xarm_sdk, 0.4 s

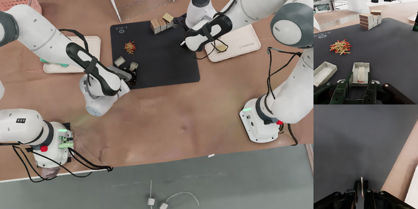R 404 -226 16, 0 0 -100, 44 -90 0, 15. L 307 99 17, 73 -46 -50, -53 -85 0, 32. Camera -163 3 1040, 25 -2 -97, -11 -99 -1
right.set_servo_cartesian([404.2, -225.6, 16.0, -179.9, -0.2, 26.4])
right.set_gripper_position(141)
left.set_servo_cartesian([307.0, 99.0, 17.1, -179.7, -60.1, -32.4])
left.set_gripper_position(311)

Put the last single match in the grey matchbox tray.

right.set_servo_cartesian([403.7, -222.8, 34.2, -179.9, -0.2, 26.3])
right.set_gripper_position(0)
left.set_servo_cartesian([307.0, 99.1, 17.1, -179.7, -60.1, -32.4])
left.set_gripper_position(310)
